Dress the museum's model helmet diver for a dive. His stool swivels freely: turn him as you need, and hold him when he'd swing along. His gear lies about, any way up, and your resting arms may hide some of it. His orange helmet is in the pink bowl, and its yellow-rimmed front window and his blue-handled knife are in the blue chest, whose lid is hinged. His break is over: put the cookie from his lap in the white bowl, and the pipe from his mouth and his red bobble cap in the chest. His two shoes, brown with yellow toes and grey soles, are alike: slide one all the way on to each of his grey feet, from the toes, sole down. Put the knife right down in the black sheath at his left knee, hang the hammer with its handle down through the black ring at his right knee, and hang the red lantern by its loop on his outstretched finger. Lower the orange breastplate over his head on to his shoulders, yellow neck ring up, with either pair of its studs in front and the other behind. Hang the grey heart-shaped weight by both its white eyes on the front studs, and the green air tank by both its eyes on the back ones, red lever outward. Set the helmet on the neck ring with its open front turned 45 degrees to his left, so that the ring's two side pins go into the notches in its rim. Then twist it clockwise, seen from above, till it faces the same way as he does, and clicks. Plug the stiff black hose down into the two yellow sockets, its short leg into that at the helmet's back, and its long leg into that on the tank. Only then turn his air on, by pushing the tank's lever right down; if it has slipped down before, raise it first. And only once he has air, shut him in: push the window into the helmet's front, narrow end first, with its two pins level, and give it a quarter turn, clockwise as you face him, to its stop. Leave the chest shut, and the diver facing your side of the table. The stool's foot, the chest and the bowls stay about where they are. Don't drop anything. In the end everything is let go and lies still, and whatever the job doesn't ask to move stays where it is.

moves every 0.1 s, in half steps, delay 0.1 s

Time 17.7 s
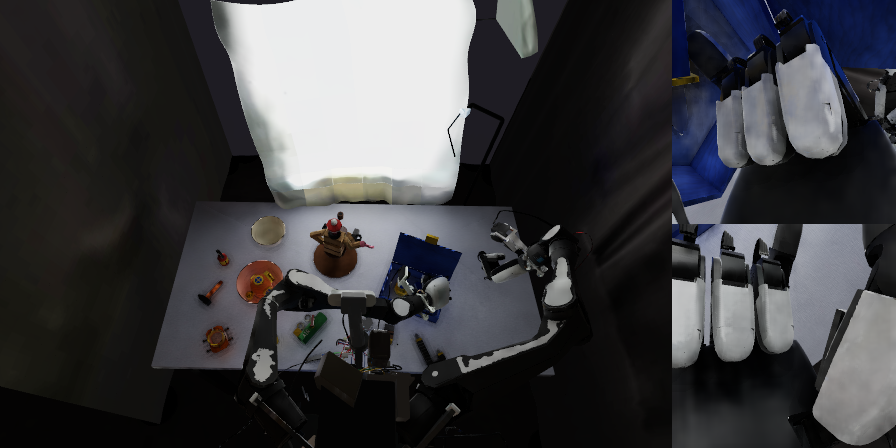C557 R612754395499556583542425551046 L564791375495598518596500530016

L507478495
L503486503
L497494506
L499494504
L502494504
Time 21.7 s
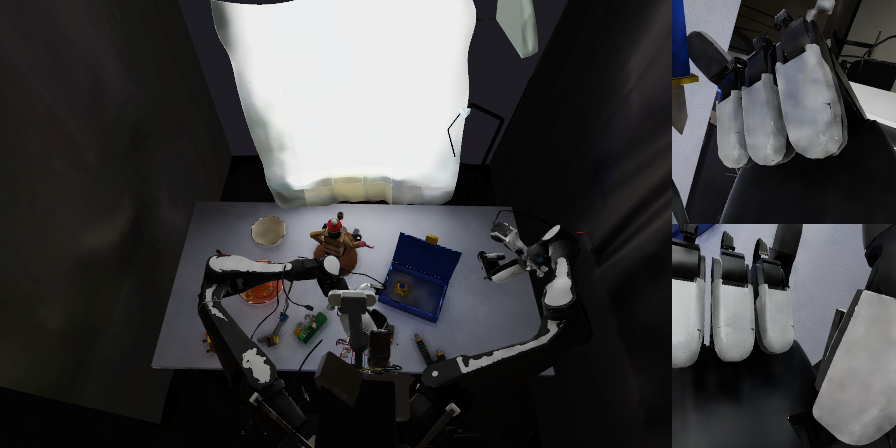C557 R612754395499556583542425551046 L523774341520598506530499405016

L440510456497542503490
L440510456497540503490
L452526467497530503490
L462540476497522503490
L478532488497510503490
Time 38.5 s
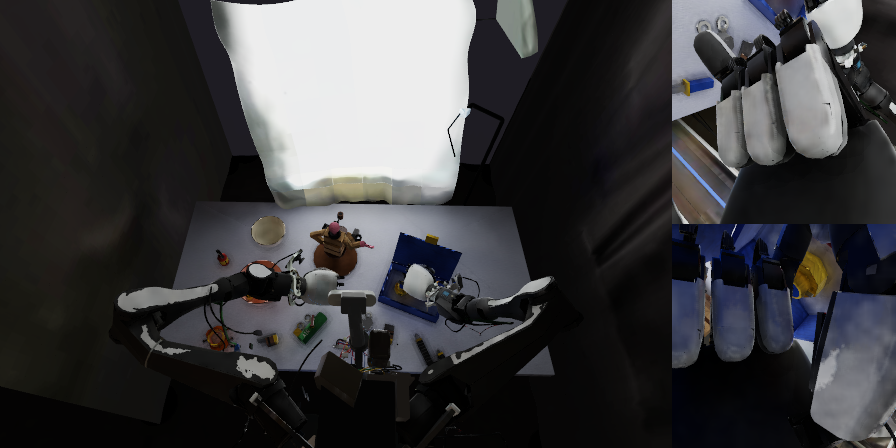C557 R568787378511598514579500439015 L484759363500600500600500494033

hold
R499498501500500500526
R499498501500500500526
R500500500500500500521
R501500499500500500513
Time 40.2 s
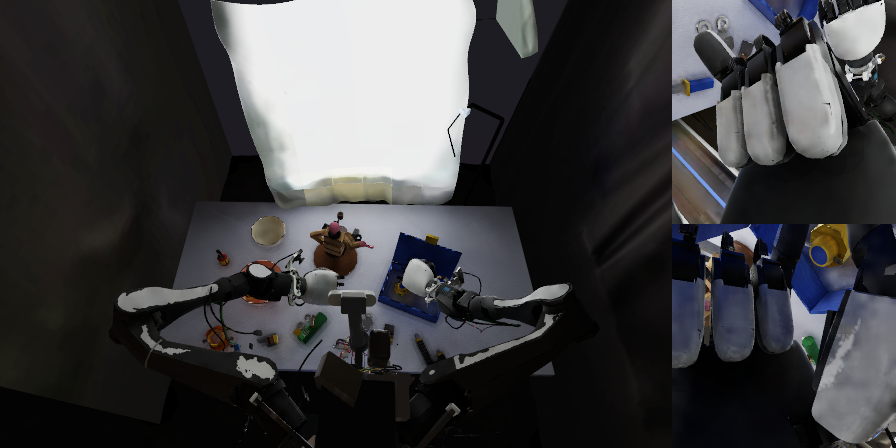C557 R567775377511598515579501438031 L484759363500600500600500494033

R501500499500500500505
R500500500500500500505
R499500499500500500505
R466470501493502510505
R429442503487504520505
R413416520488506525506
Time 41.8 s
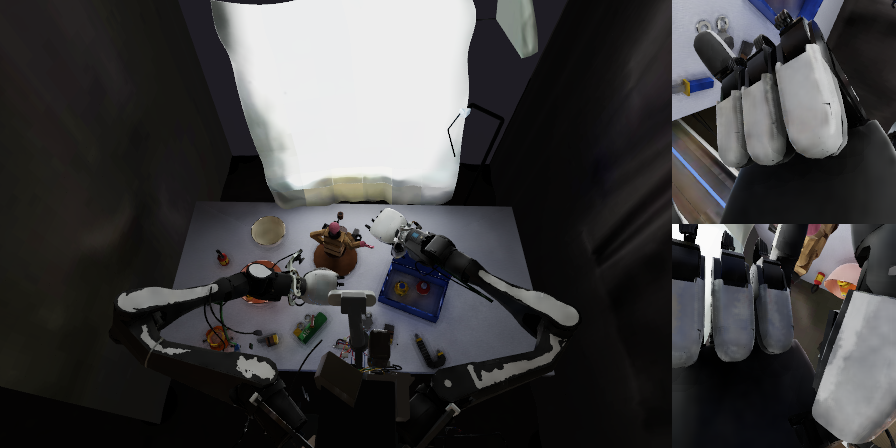C557 R535749395476596489563506422034 L484759363500600500600500494033

R462474538496506507505
R459476538495506506506
R455478543490510507506
R447472557489512509506
R458478537495506506506
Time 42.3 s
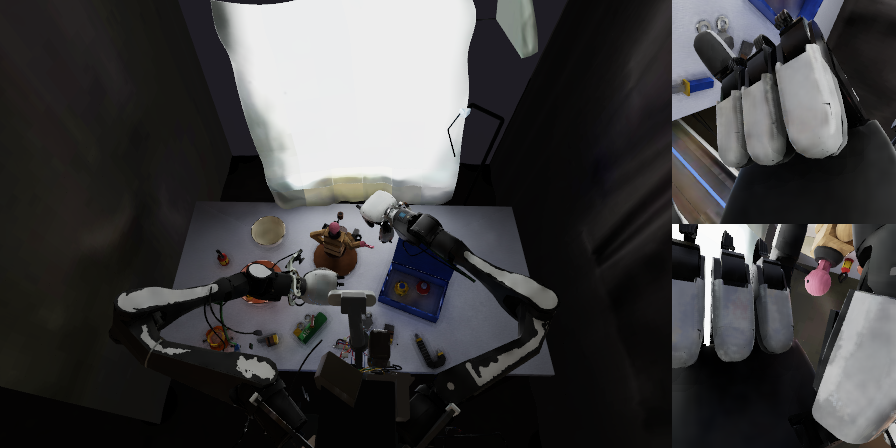C557 R526743405467593484555504416035 L484759363500600500600500494033

R455480534495508506505
R449478540490512507505
R444474552490514507505
R456478536496506507505
R450482530495506506505
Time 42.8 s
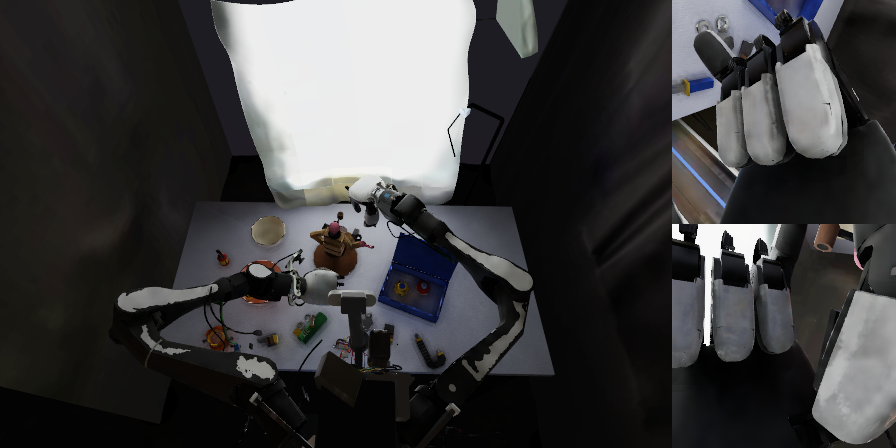C557 R516738414459589481546502411036 L484759363500600500600500494033

R447484530490512507505
R446484535492512506505
R461488521497504503505
R470508505501500501505
R477522495500500500505
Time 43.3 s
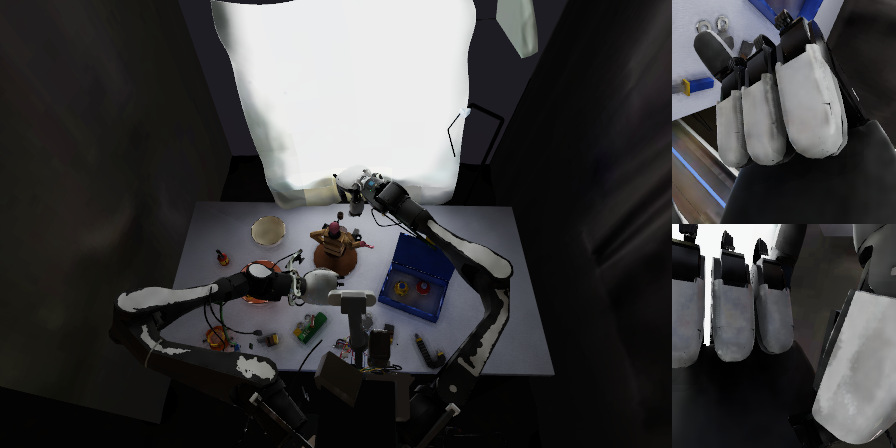C557 R505735420453586479540499408036 L484759363500600500600500494033

R487530493500498497505
R488528492499498499505
R487520493500498500505
R488514495501498499505
R488514495501500499505
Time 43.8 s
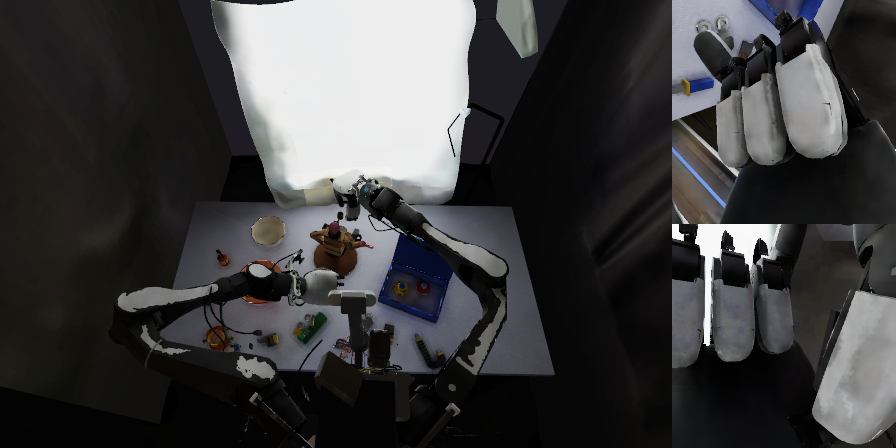C557 R504740419453586479539499408036 L484759363500600500600500494033

R488514495500500500505
R488516495500498500505
R490514496500498500505
R494510497500498500505
R496504499500498500505
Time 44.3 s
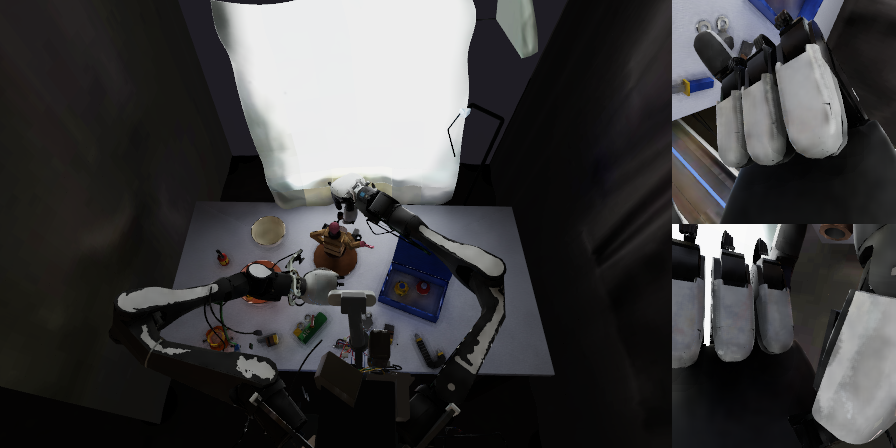C557 R502743418453586479539499408036 L484759363500600500600500494033

R499500499500500500461
R499500499500500500461
R497500500500500500475
hold
hold
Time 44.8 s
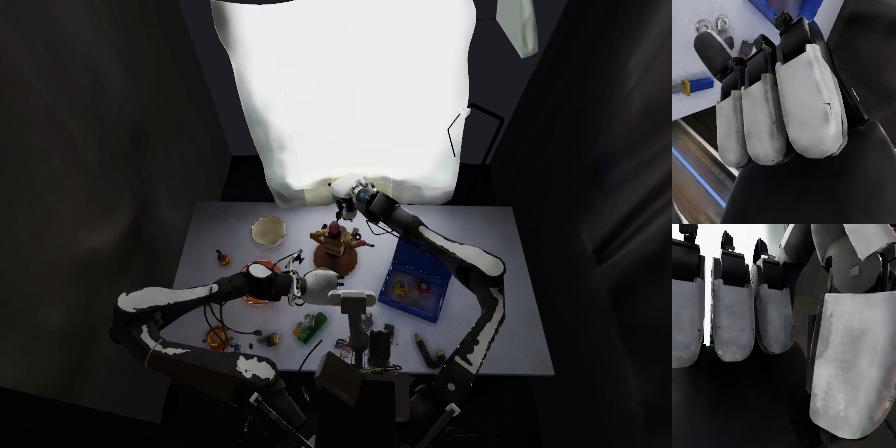C557 R502743419454586480539499408000 L484759363500600500600500494033

hold
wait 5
R500500500500500500540
R500500500500500500540
R500500500500500500532
R504500501501500499520
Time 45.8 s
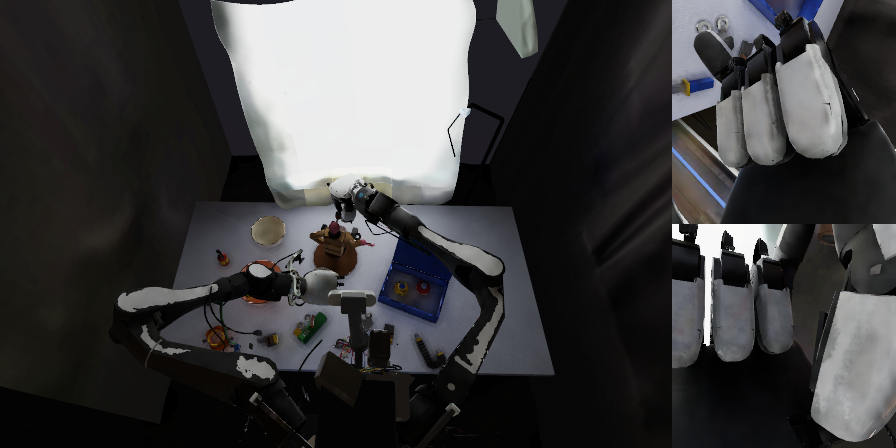C557 R501743418453586479539499408021 L484759363500600500600500494033

R504500501501500499512
R504500501500500500509
R504500501500500500507
R503500500500500500506
R501500501500500500505
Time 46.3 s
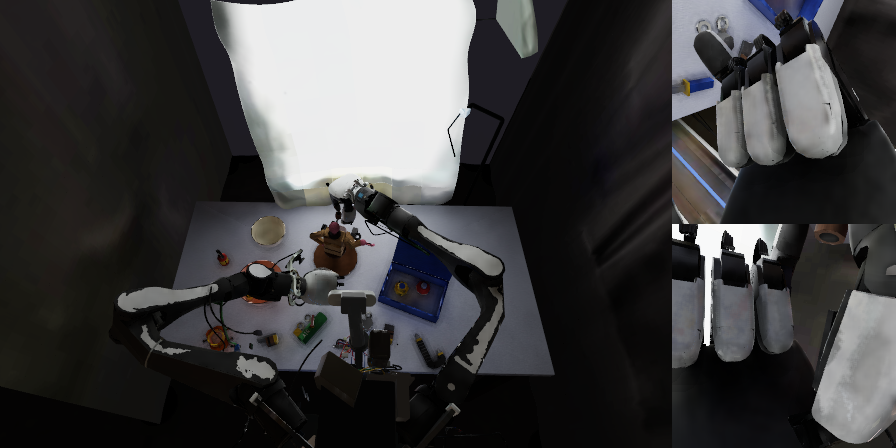C557 R501743418453586479539499408032 L484759363500600500600500494033

R501500501500500500505
R500500500500500500505
R500500500500500500505
R501500501500500500505
R501500501500500500505
R500482500500500500509
R500466500500500500509
R489460515516496501508
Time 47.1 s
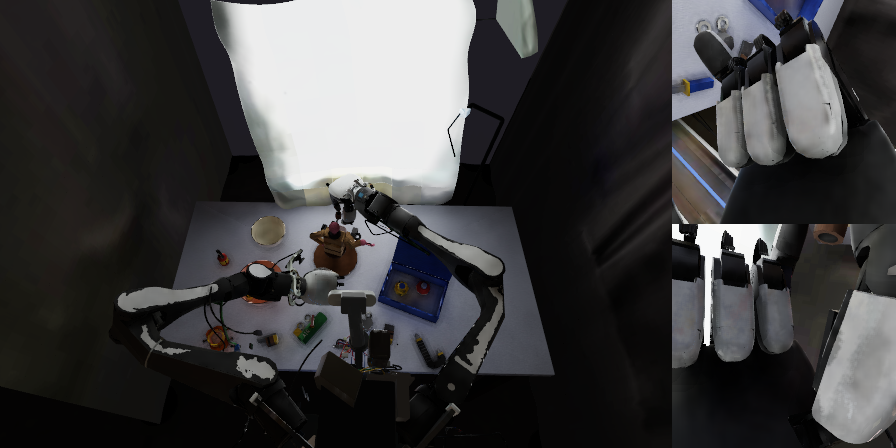C557 R501741418454586478540498408035 L484759363500600500600500494033

R480462531531490502506
R473470529538482500506
R470476521537480499505
R474486514534478496505
R479492511534474493505
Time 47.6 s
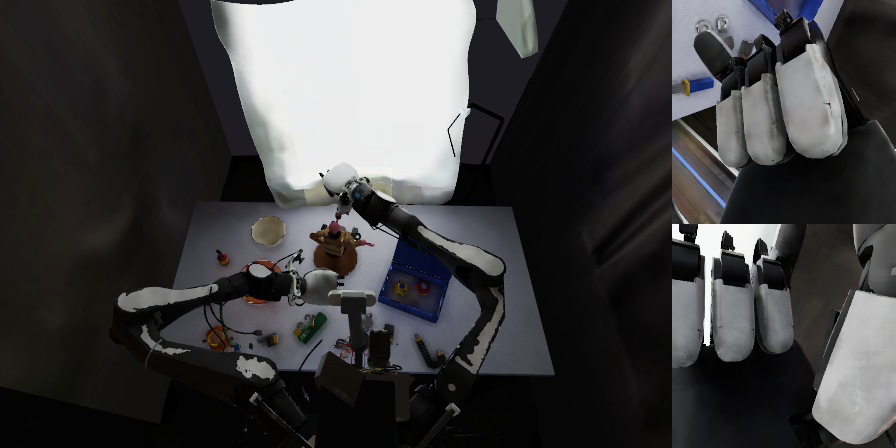C557 R496734424454589496549522415036 L484759363500600500600500494033

R486500506528472490505
R493506505526470486505
R499508501522470485505
R506510500521472484505
R514508497518472478505
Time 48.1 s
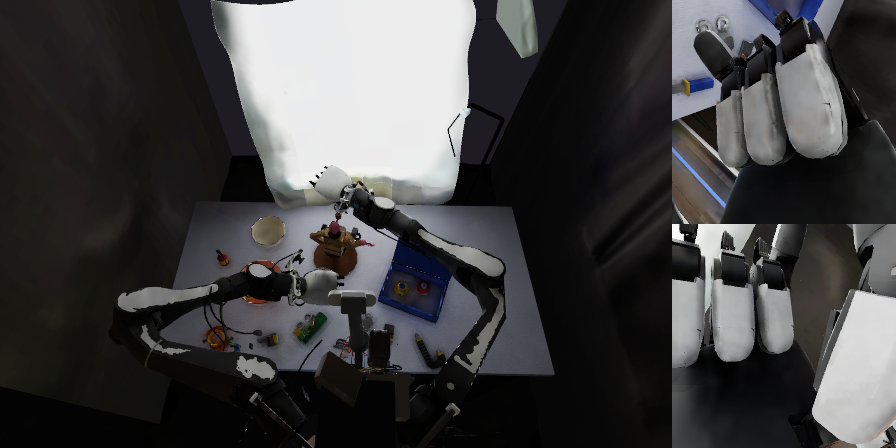C557 R493733425462592508570534437036 L484759363500600500600500494033

R517506497517470475505
R520506494517470470505
R517506488513472471505
R511504485513472471505
R508506480509474470505
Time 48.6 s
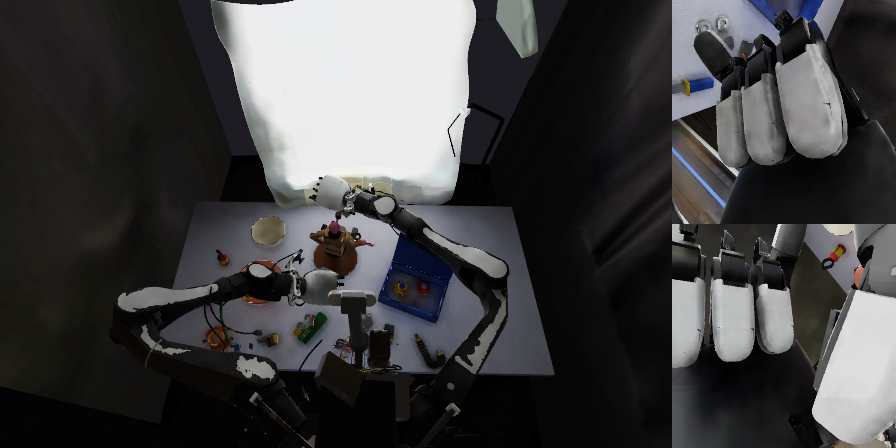C557 R496736422480597511589523460036 L484759363500600500600500494033

R509510478509476467505
R509510481510478466505
R505514486506484476505
R498516490504490487505
R497516494500496494505
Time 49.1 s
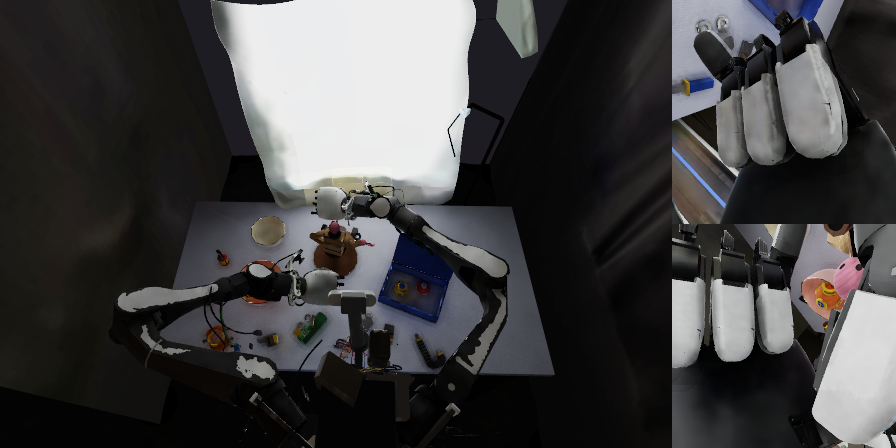C557 R499739419501599515597503475036 L484759363500600500600500494033

R497516497500498497505
R496518499501498499505
R496518499500498500505
R497518497500500500505
R499514499500500500505
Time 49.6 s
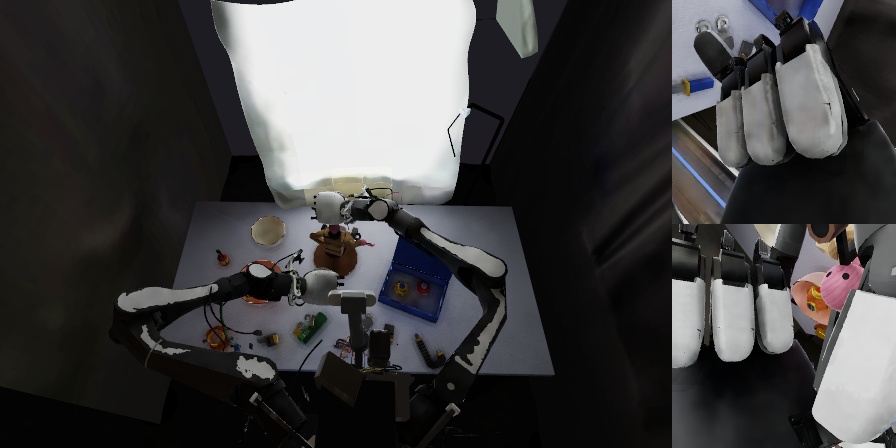C557 R499743418503599516597500478037 L484759363500600500600500494033

R499508501500500500505
R499502501499500501505
R497500500500500500505
R497500500500500500505
hold
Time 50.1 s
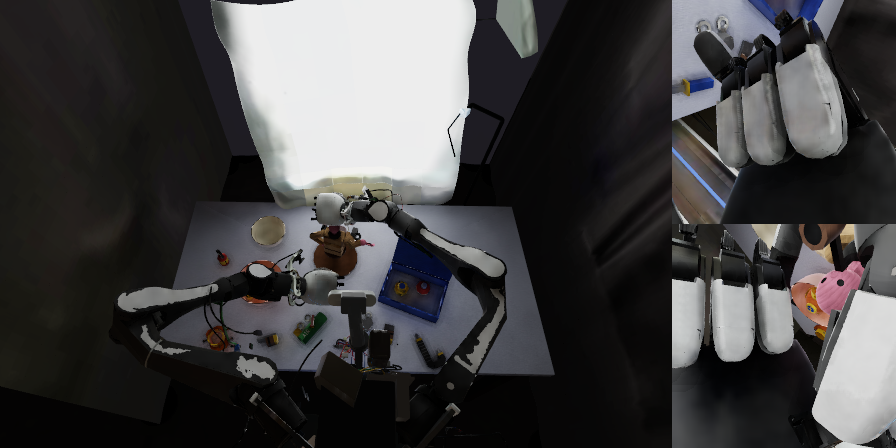C557 R499744418503599515597501477037 L484759363500600500600500494033

R497500500500500500461
R500500500500500500461
R500500500500500500475
R500500500500500500488
R500500500500500500488
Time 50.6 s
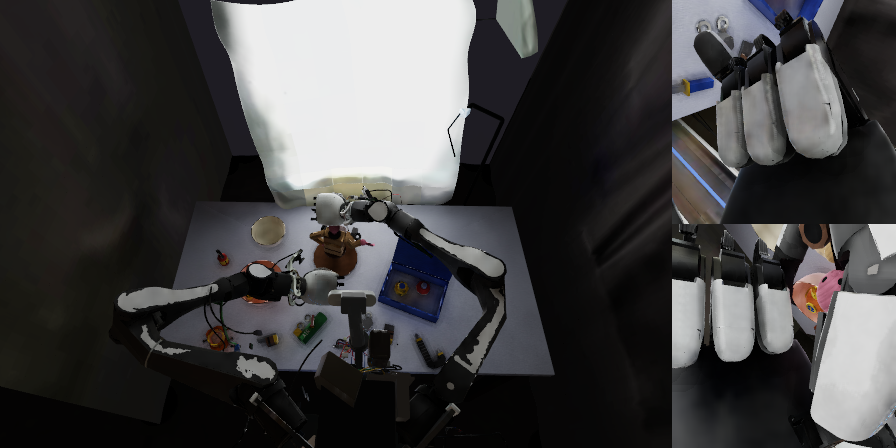C557 R498744418503599515597501477016 L484759363500600500600500494033

R500500500500500500488
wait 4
R506500517
R513500533
R521490557
R530480577504506498490
R542486561512522505490
R548498531512534514490
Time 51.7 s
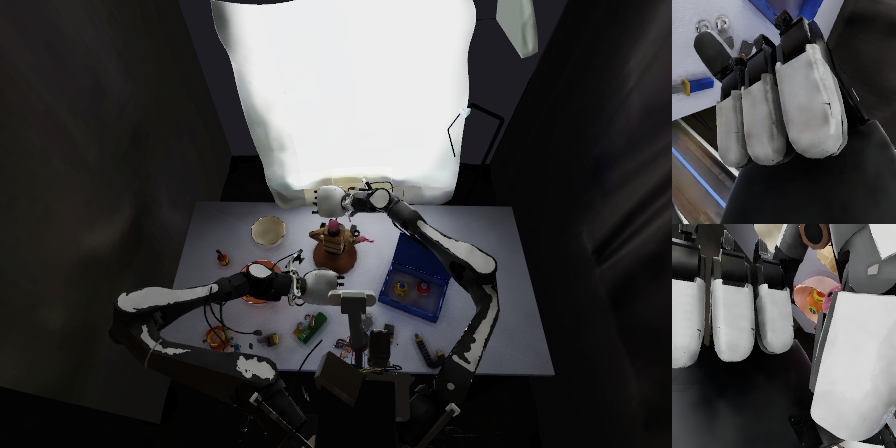C557 R502742428502598517597502474016 L484759363500600500600500494033

R545508498511536518490
R545516484508536518490
R544510478509536517490
R547506478512538517490
R546506474513536515490
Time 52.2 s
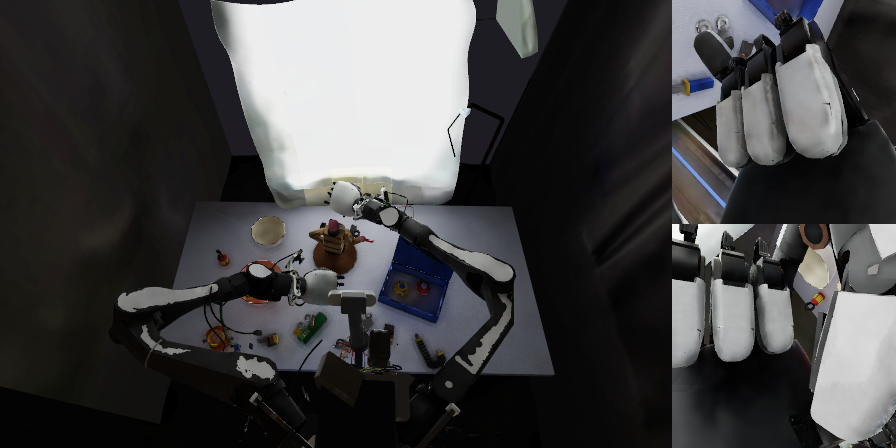C557 R511744426494596526583520448016 L484759363500600500600500494033

R543506469512538514490
R540506463509538514490
R537508458509538514490
R536508452509538514490
R537508445508538512490
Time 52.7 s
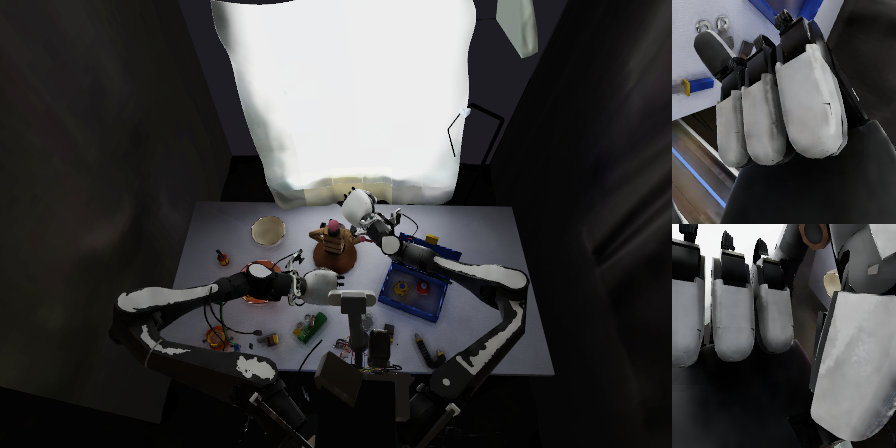C557 R519745420493593537562533429016 L484759363500600500600500494033

R540510439505538513490
R543510436503538514490
R547510434501538514490
R547512434499536513490
R534508455498524509490
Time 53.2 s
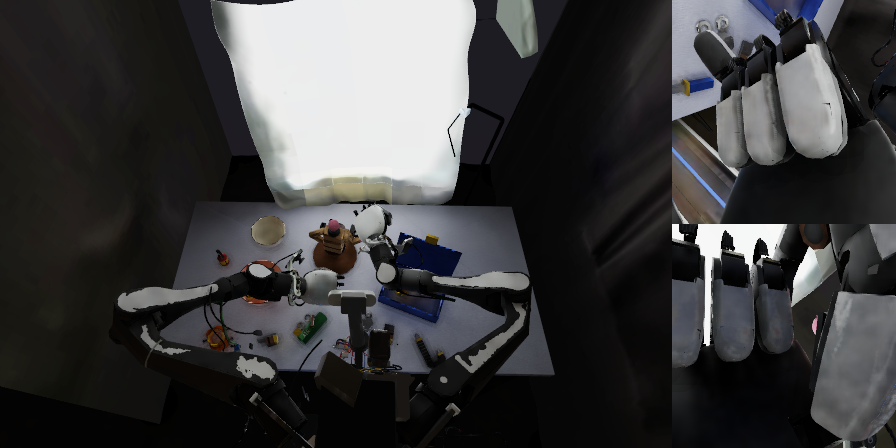C557 R530747406496591542532541415016 L484759363500600500600500494033

R534510455495522509490
R540512447493526510490
R538510453495524509490
R541516453493524507490
R546518450490526507490
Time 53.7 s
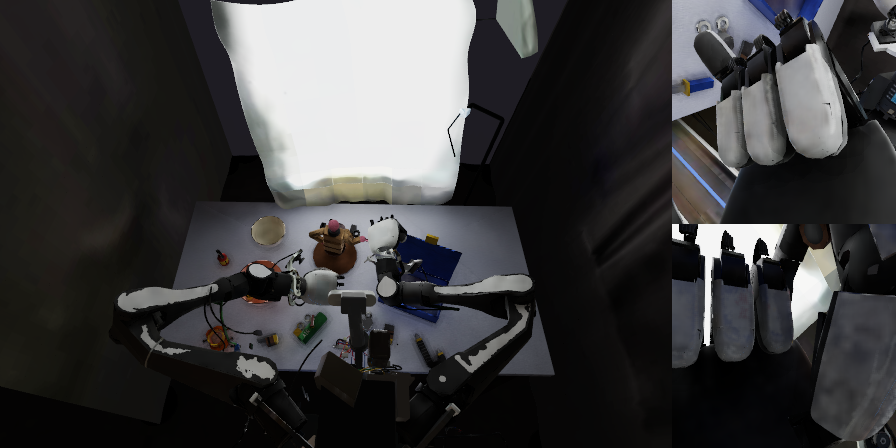C557 R538750395497592539510539408016 L484759363500600500600500494033

R543518453490524507490
R545522454489522509490
R549528453486524509490
R551528457486522506490
R552530461486522506490
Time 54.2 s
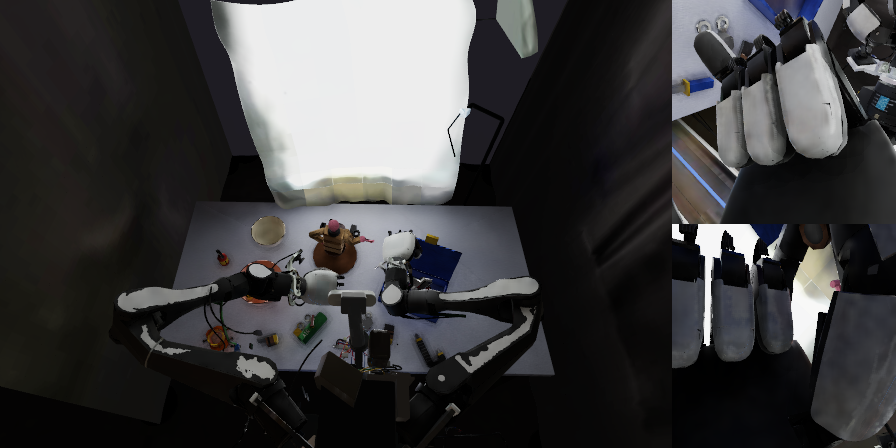C557 R550757383496596529486528405016 L484759363500600500600500494033

R552534461485524508490
R552532464486522506490
R552534467486522506490
R557538465485524508490
R553534470485522508490
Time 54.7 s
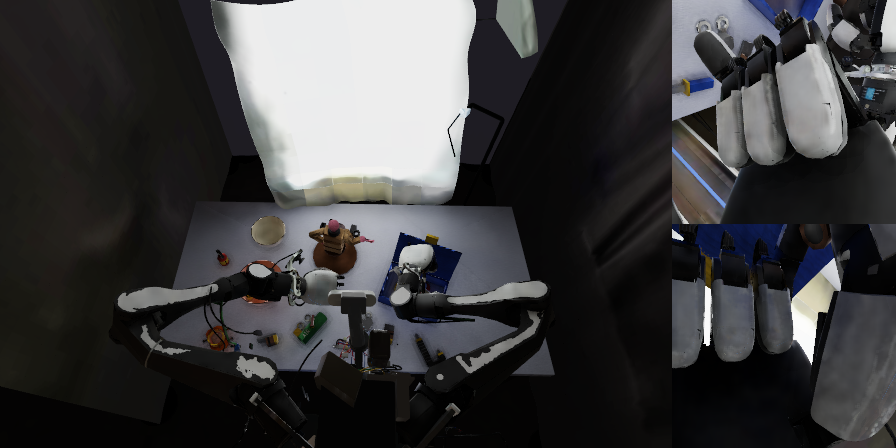C557 R560766374492598518467515407016 L484759363500600500600500494033

R557532471486524509490
R558532469488526510490
R554526474489522506490
R543536480492518503490
R532546486496514504490
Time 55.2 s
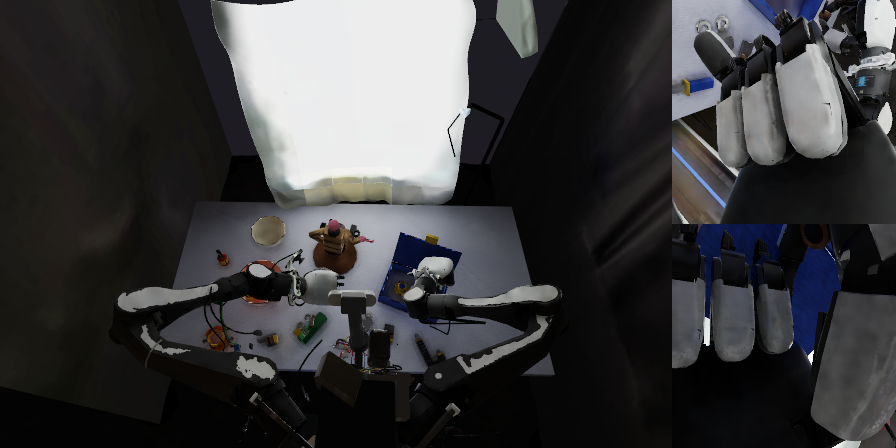C557 R570773368487599511450503413016 L484759363500600500600500494033

R524536489496508502490
R510534493
R501534499
R499536499
R499532499
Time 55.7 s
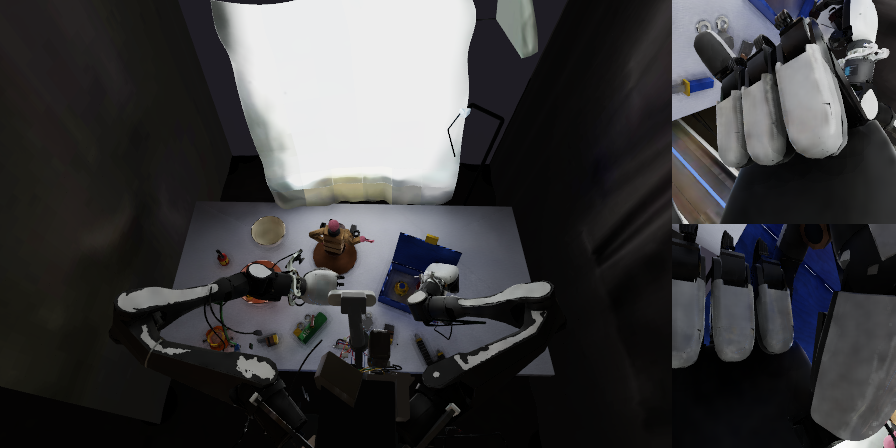C557 R574782366486599510445501416016 L484759363500600500600500494033

R497526500
R497514500
R499512499
R500514500
R500516500
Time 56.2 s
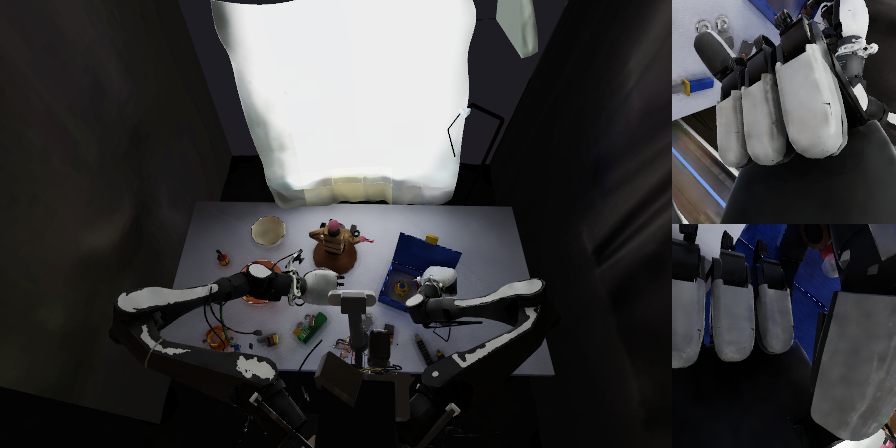C557 R574786366486599510446501416016 L484759363500600500600500494033

R500516500
R499514501
R500510500
R497504500
hold
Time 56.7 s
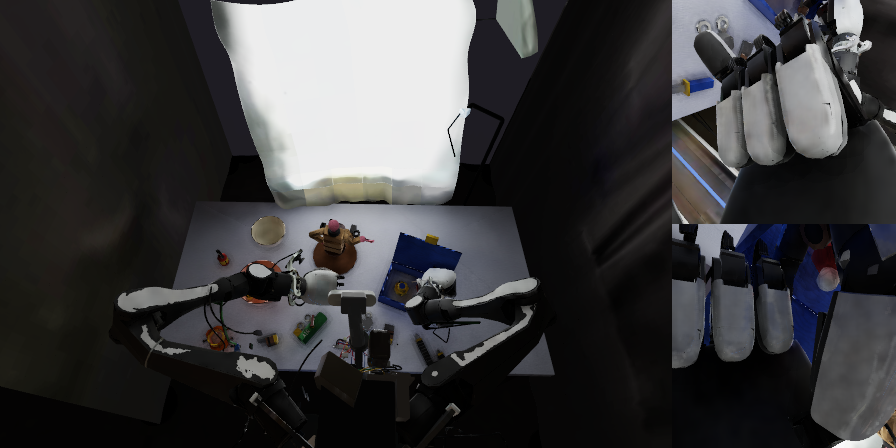C557 R574789367486599509446500416016 L484759363500600500600500494033

hold
hold
R500500500500500500526
R500500500500500500526
R500500500500500500521
R500500500500500500513
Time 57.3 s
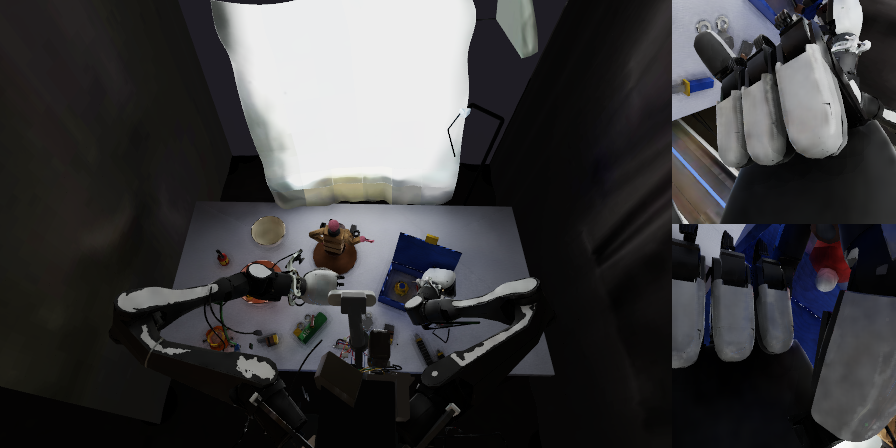C557 R574789366486599509446500416025 L484759363500600500600500494033

R500500500500500500509
R500500500500500500507
R500500500500500500506
R500500500500500500505
R500500500500500500505
R503486500500500500505
R504472498500500500505
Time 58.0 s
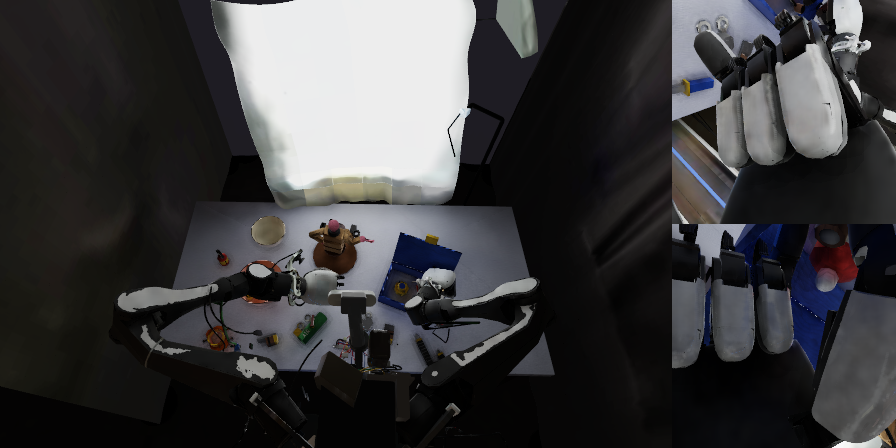C557 R574789366486599509446500416031 L484759363500600500600500494033

R510446495500500500505
R514426494501502501505
R511446497501502501505
R508474500501502501505
R501494499501502501505
